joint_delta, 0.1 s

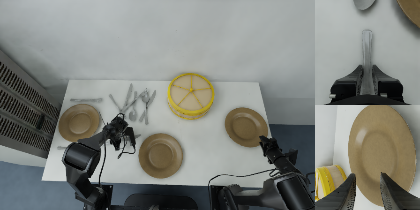R joints -72 96 -34 76 55 -58, 247 -488 102, 81 10 -57, -54 -23 -81, 28. L joints -20 107 -54 18 54 40, 264 256 15, -8 33 -94, 97 26 1, 18. Camera 12 -1 990, 43 2 -90, 1 -100 -2

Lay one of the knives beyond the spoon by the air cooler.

R500500500500500500501 L502501502498501503482
